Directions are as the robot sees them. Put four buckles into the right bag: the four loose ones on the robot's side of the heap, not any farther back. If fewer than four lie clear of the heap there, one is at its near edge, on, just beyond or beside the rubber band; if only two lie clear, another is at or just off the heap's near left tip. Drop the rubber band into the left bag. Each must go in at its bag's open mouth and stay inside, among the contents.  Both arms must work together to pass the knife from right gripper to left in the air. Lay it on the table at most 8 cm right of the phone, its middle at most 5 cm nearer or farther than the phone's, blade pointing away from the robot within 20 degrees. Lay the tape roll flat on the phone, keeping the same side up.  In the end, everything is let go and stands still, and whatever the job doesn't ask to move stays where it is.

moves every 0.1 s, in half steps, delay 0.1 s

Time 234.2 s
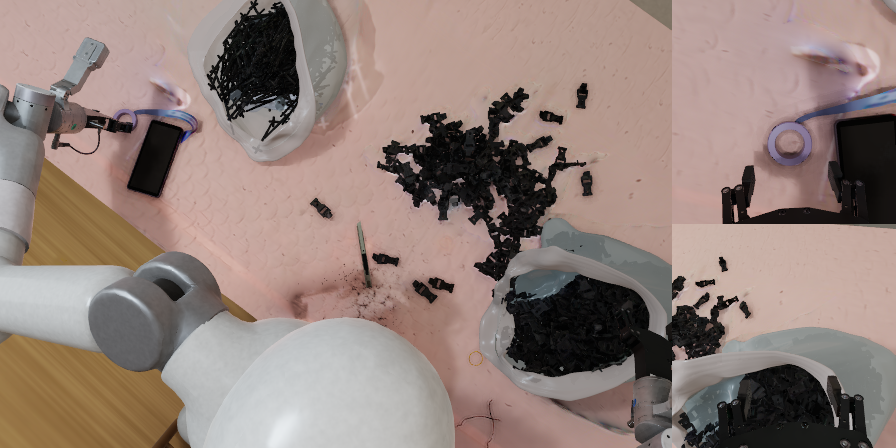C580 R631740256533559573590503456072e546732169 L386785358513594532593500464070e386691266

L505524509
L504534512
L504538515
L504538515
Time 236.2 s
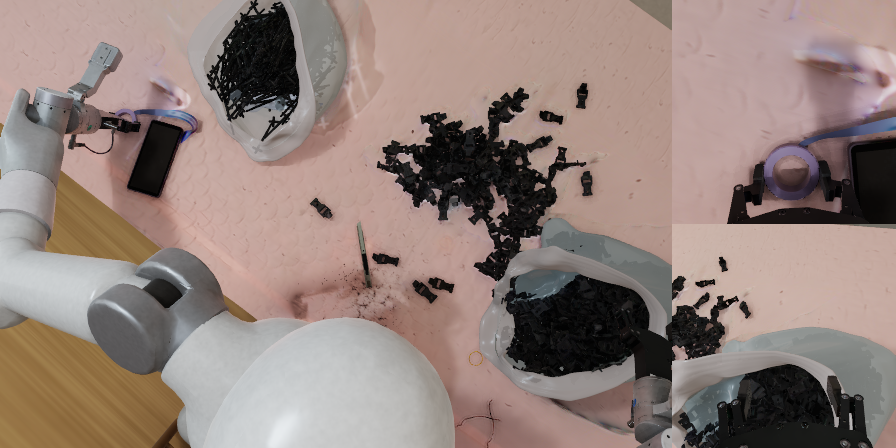C580 R631740256533559573590503456072e546732169 L387796361512594532593500464051e389696271

L506470495500504500490
L514460491500510500490
L528458475500524500490
L541462462500534500490
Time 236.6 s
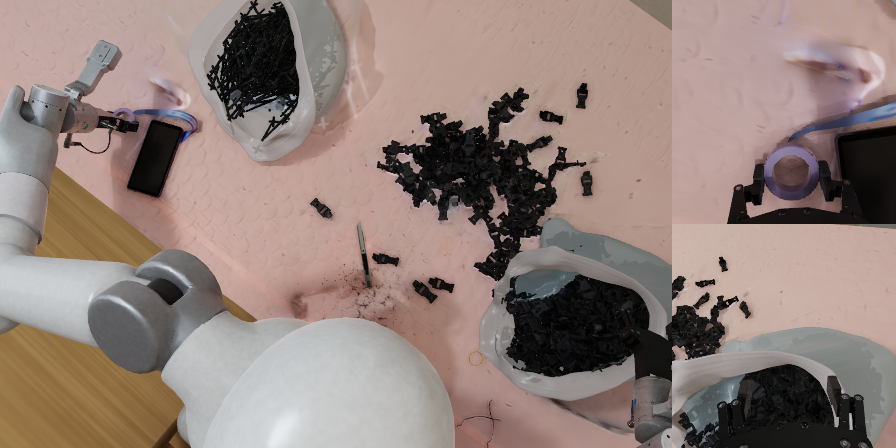C580 R631740256533559573590503456072e546732169 L390790359515594531590500457051e386692268

L554472446500546500490
L564480436500554500490
L559486437498552501490
L553490444498544501490
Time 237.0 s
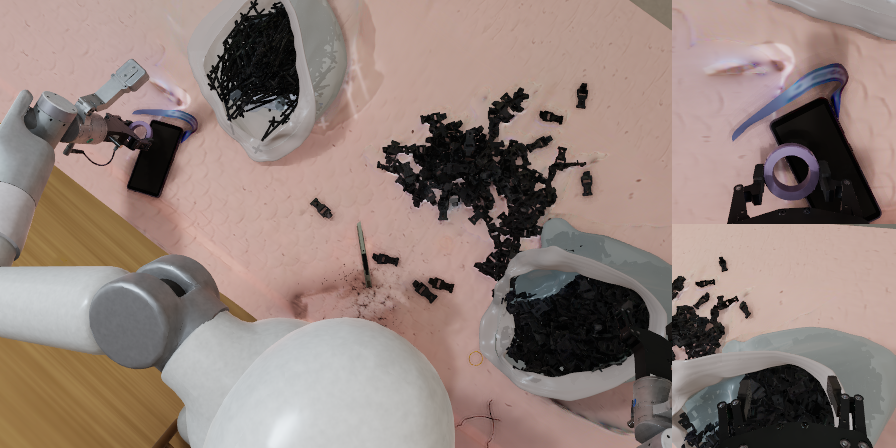C580 R631740256533559573590503456072e546732169 L403785346526594523567500426051e382683263

L537492463500532500490
L525494477500520500490
L512496490500510500490
L507496499
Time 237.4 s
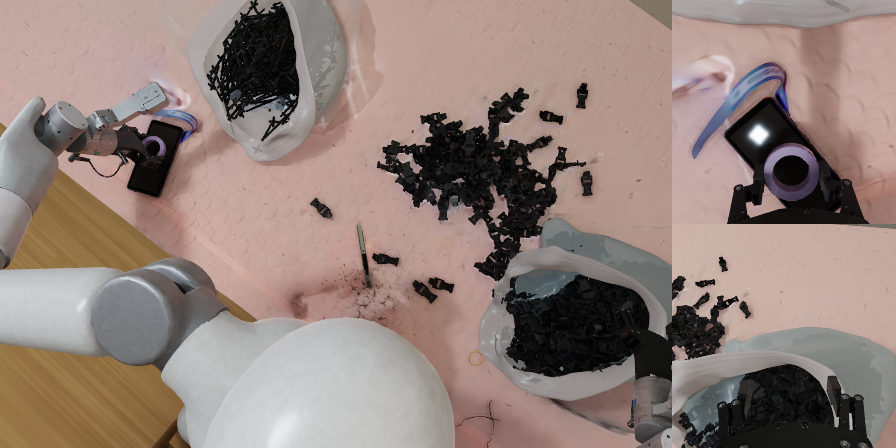C580 R631740256533559573590503456072e546732169 L408784341529594520557500418051e381680262

L501496502
hold
hold
hold
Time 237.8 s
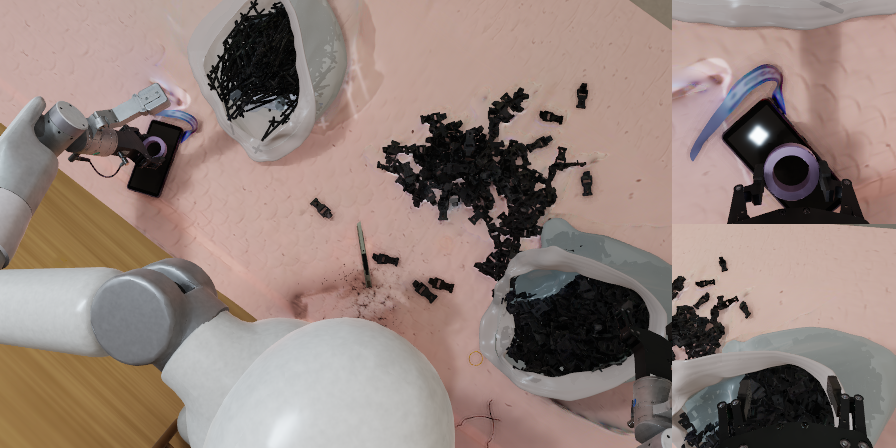C580 R631740256533559573590503456072e546732169 L408784342529594520557500418051e381680262

hold
L500504500
L497510500
L492522499
L489530499
L489534496
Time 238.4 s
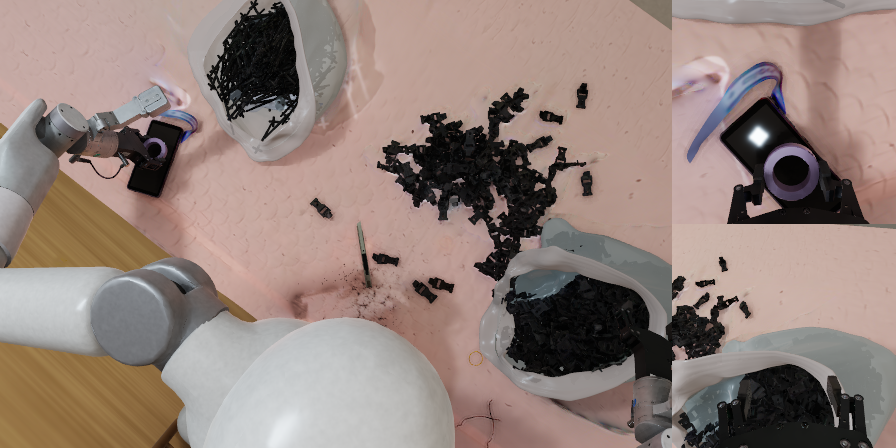C580 R631740256533559573590503456072e546732169 L406788341529594519556500417051e382681263

L490534498
L494526499
L496518501
L498512501
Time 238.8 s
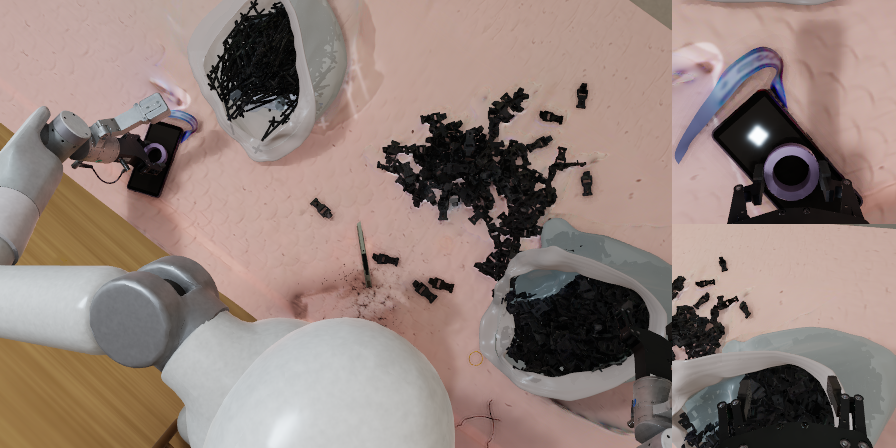C580 R631740256533559573590503456072e546732169 L405793341529594519556499417051e383684264

L498508501
L498504501500500500520
L498502501500500500520
L498500501500500500518
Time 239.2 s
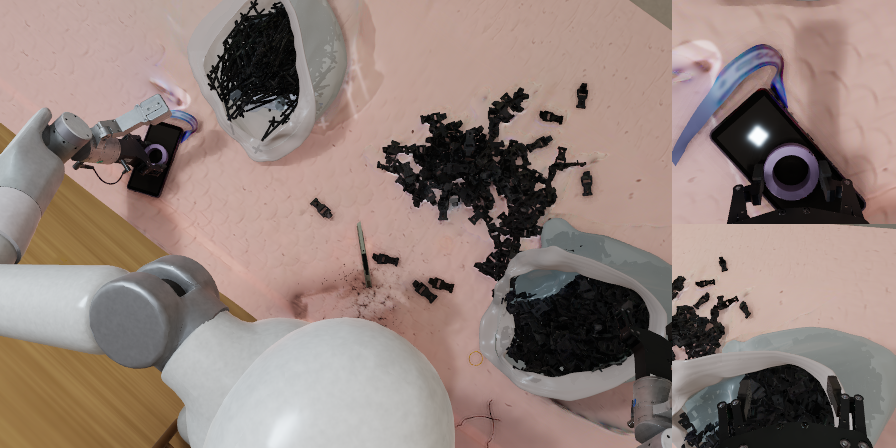C580 R631740256533559573590503456072e546732169 L405794341529594519556500417066e383684265

hold
hold
hold
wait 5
R487504506498496501467 L499492498
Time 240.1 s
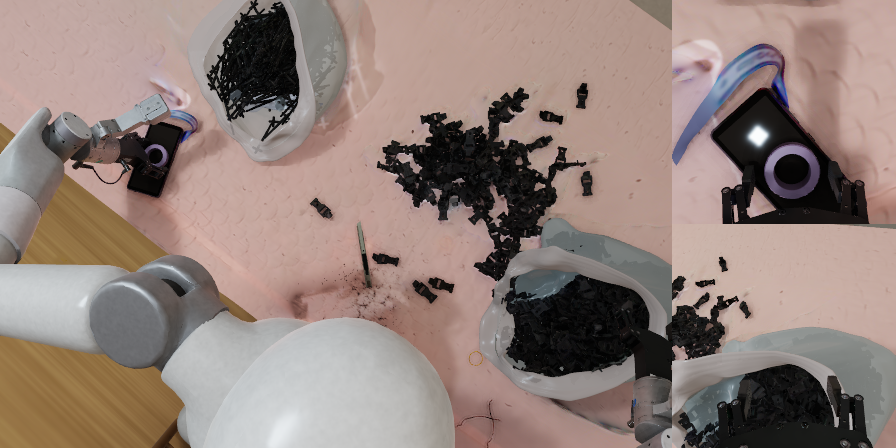C580 R631740256533559573590503456072e545732169 L405794341529594519556500417070e383684265

R473510511498494501467 L496484495
R445520521494486502477 L500472487500506500500
R421530530491480502494 L505464478502512499500
R399538541490474503500 L522460470503524497500
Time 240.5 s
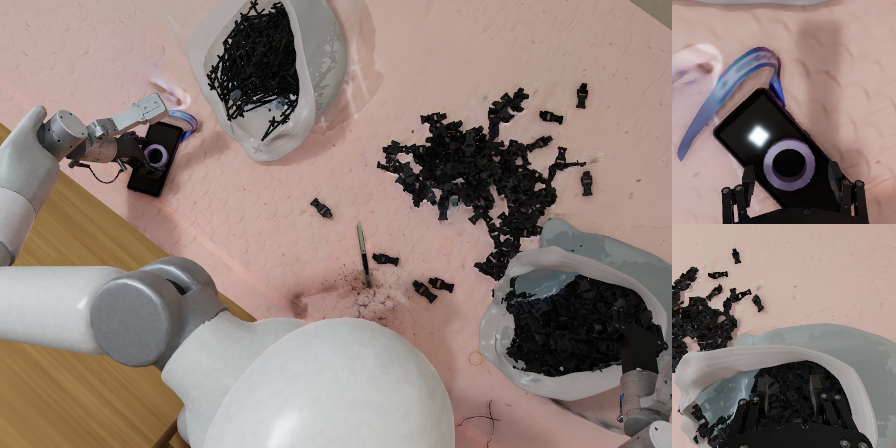C580 R621744260526562574593503464039e544732167 L406788339530593519552500415070e382680263

R387542545488470504500 L533460461502534496500
R380544546487468503500 L546464455501544494500
R380544546486468501500 L553470452502548493500
R380544546486468501500e494502505 L561470451502550493500e501504482
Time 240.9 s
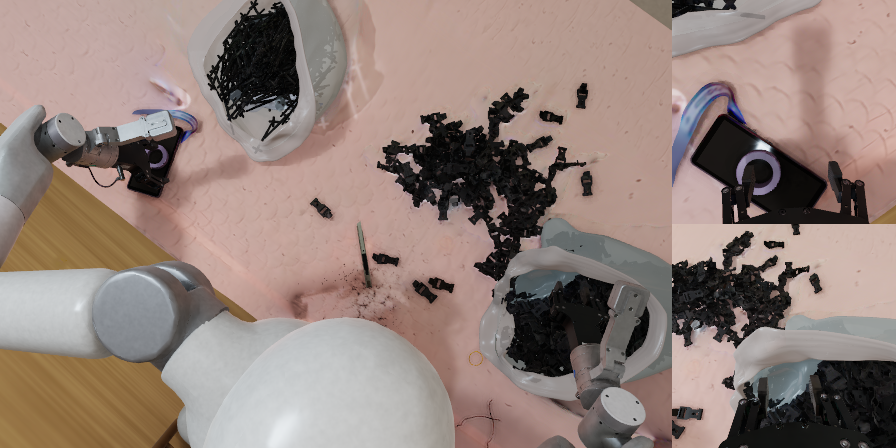C580 R594754271507570571599502488039e542731165 L416780329539592508520500402070e380676260

R381542547487468500500e496504514 L561470451499550493500e502514480
R378538553490470500500 L564466458502548490500
R381540550488470502500 L561468458501550492500
R383542549487468500500 L560470454499550493500
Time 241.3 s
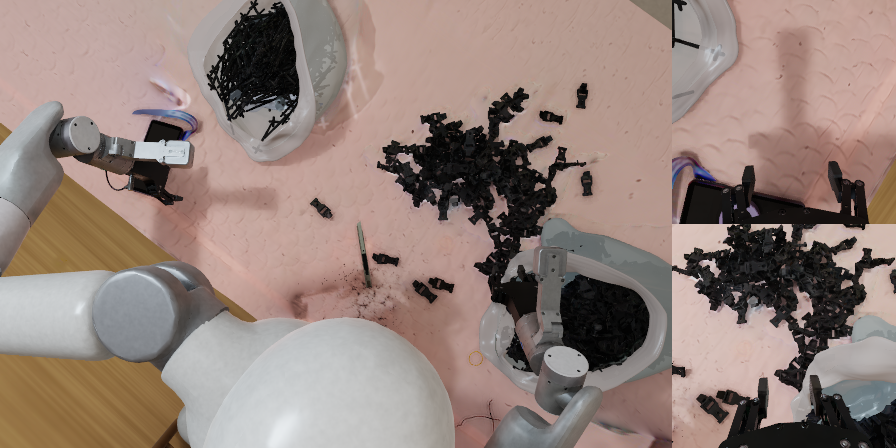C580 R573762279494576565600502507039e543732168 L427775321545589494488500401070e380676259

R384540550487468497500 L560468454499550493500e501502514
R383540549489468496500e502508547 L553472457498546494500e501506514
R382538552489470496500e497508557 L552474468499538493500
R378538553490470498500 L536482478499528496500
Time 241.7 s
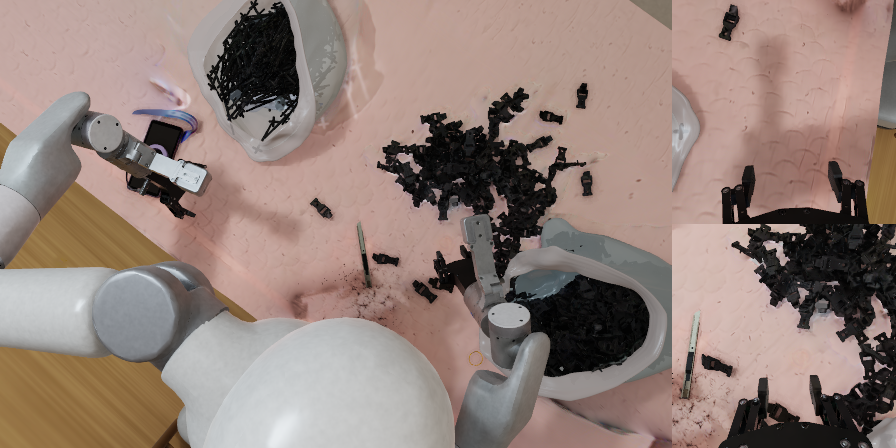C580 R546772290481582554595501531039e545733178 L439769312544587478455500411070e380675263

R381538553489468496500 L523490484497518497500
R384538550491468495500 L511496491499508498500
R384536553492468493500 L506498495
R384536553491468492500
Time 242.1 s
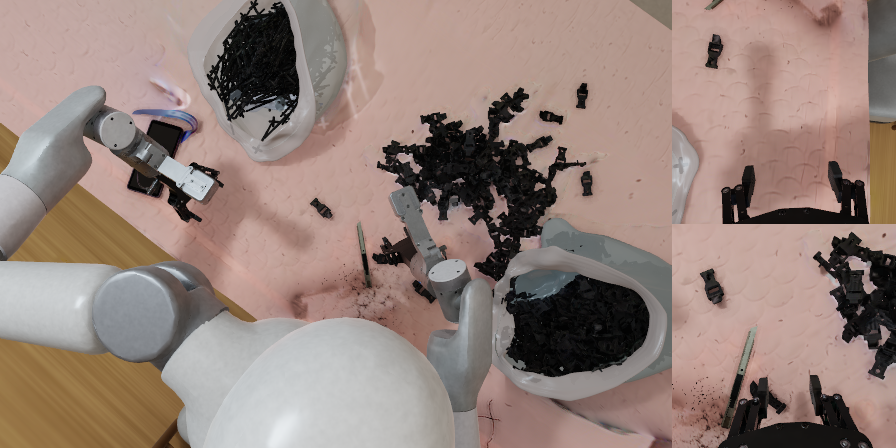C580 R526780298474586544587501549039e543733191 L441768310543586474450500414070e380674265

R384536553491468492500
R395530549492472493500
R407526544495476494500
R434516533496484495500
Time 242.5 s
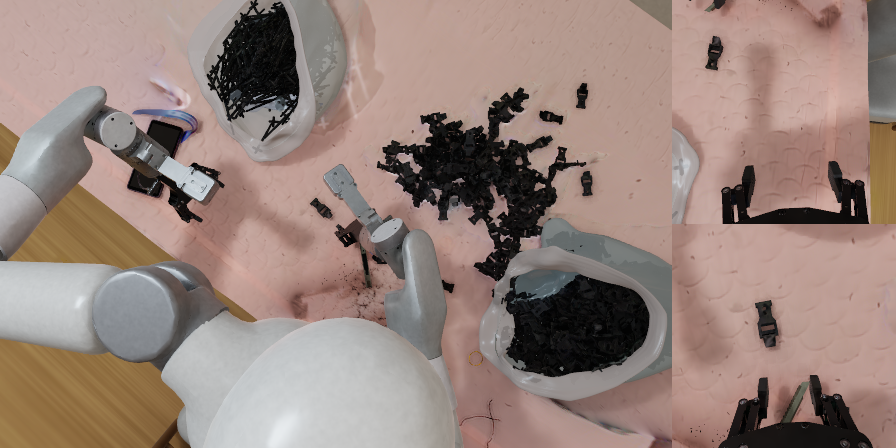C580 R503788307471590532575501566039e540730207 L441768310543586474449500414070e380674265

R455510521497488497500e516480549
R487504513499494496500
R503502507
hold
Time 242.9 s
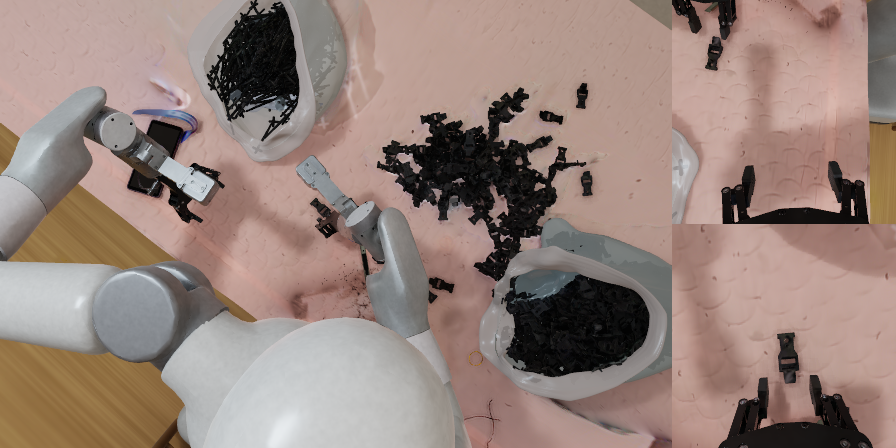C580 R499789309471591530572500569039e540728213 L441768310543586474450500414070e380674265

hold
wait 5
R498502501
R497508503
R498510504
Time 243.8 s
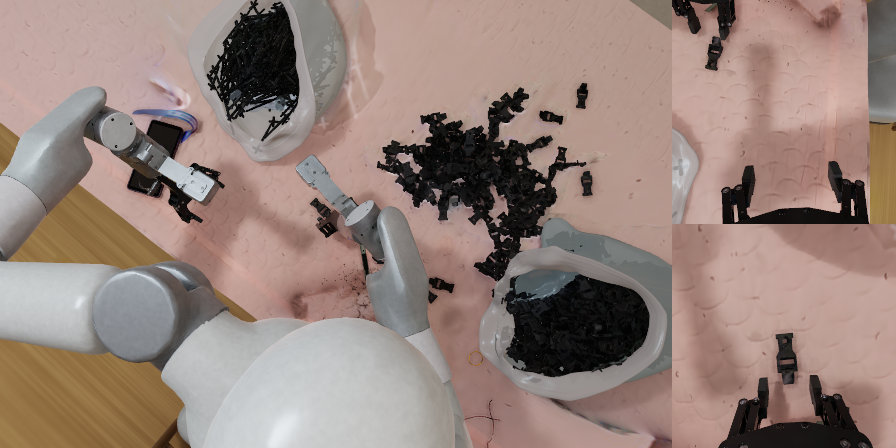C580 R499790310471591530572500569039e541728214 L441768310543586474450500414070e380674265

R500508503
R498508504500498500500
R495510504
R498510504502498499500
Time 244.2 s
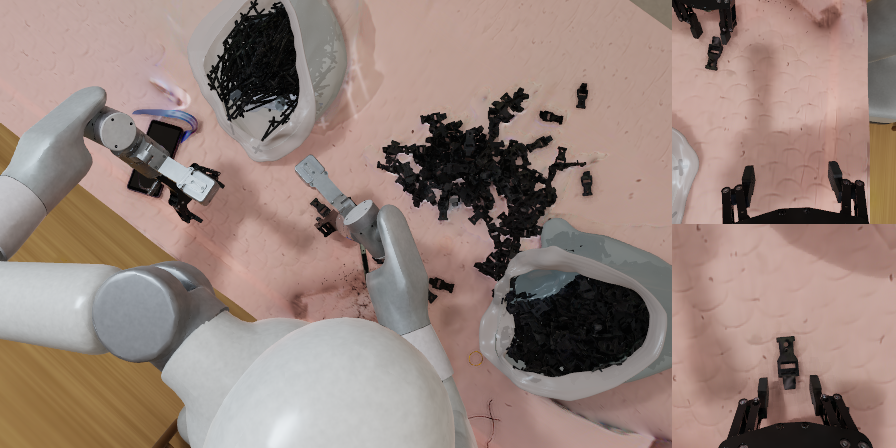C580 R498791310471591530572501569039e542727215 L441768310543586474450500414070e380674265

R500506503
R497508503
R495510504500498500500
R497510505
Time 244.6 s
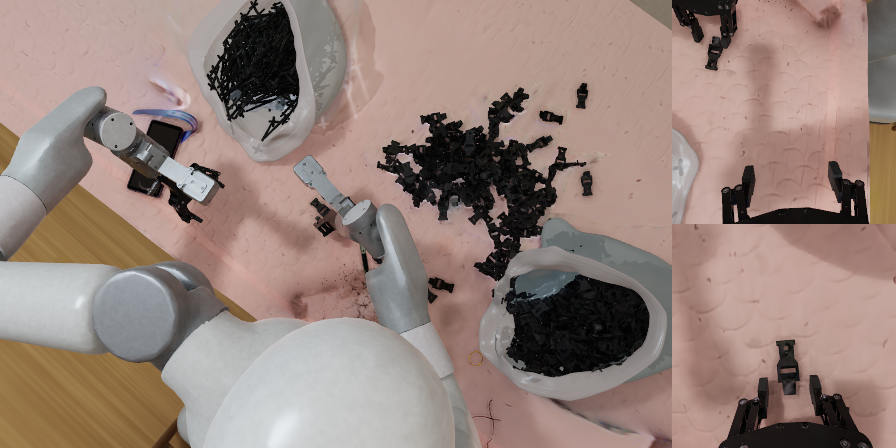C580 R497793311471591530571500570039e543726216 L441768310543586474450500414070e380674265

R501506504
R501506504
R498510504500498500500
R498510504
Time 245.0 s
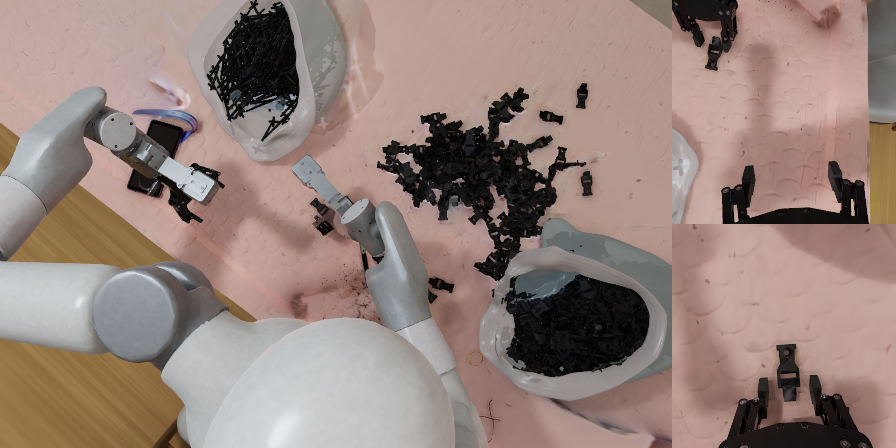C580 R497795311470591529571500571039e544725218 L441768310543586474450500414070e380674265

R501508504
R500510503
R498510501
R501508502
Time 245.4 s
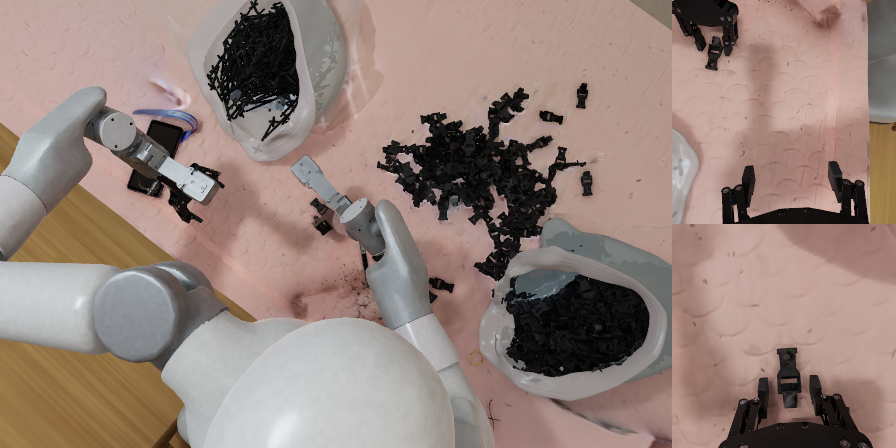C580 R496797312470591529570500571039e545724219 L441768310543586474450500414070e380674265

R500506503
R498506501
R502510499
R503512497
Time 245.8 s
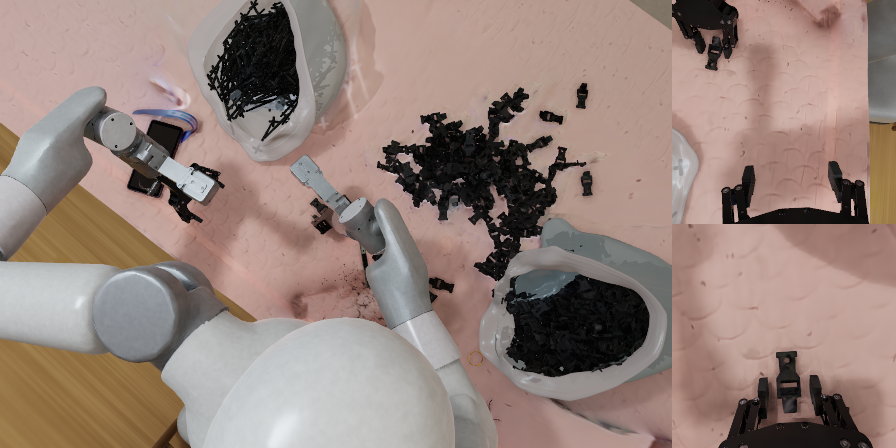C580 R496797313470591530570500571039e546724220 L441768310543586474450500414070e380674265

R500500500
R500500500500500500500
hold
R504502499
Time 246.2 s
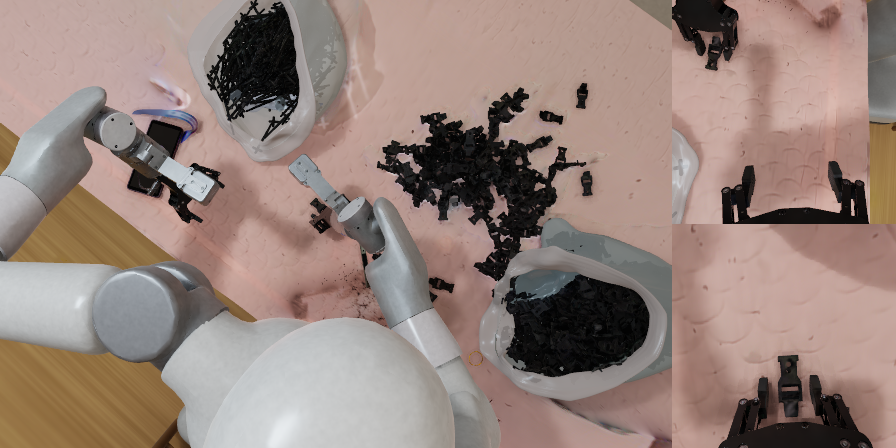C580 R495797313470590530570500571039e546723221 L441768310543586474450500414070e380674265

R502502499500500500462
R502502499500500500462
R502502499500500500474
R502502499500500500481
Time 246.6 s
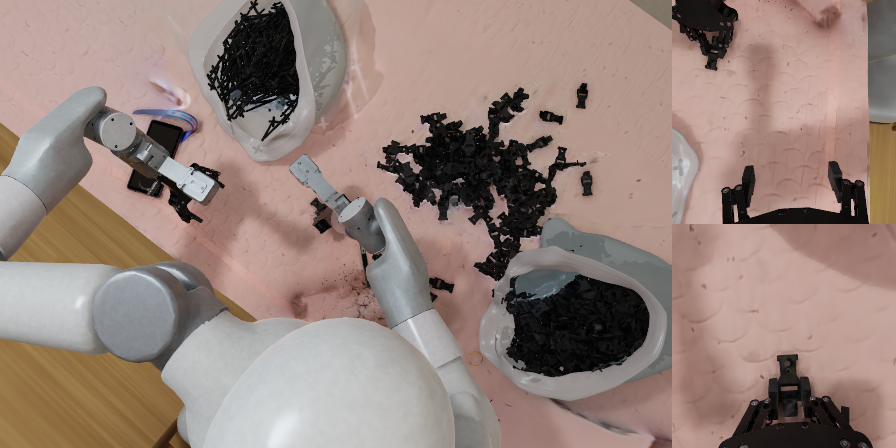C580 R496797313470590530570500571021e547723221 L441768310543586474450500414070e380674265

R502500499500500500481
R500500500500500500481
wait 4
R502490499
R502482499
R518466491
R535456482499498498490
